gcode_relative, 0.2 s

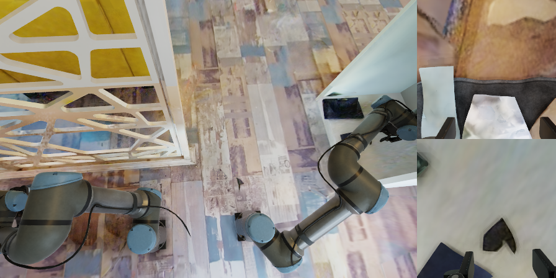R 400 -1014 119, 0 0 -100, -71 -71 0, 62. L 200 829 72, 0 -1 -100, -96 -27 0, 87. Camera 60 3 1210, 34 -7 -94, -9 -100 4

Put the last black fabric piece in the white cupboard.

T1 G91 G1 X0.0 Y0.0 Z0.0 A0.0 B0.0 C0.0 S61.9
T2 G91 G1 X0.0 Y-3.5 Z17.8 A0.0 B0.0 C0.0 S87.6
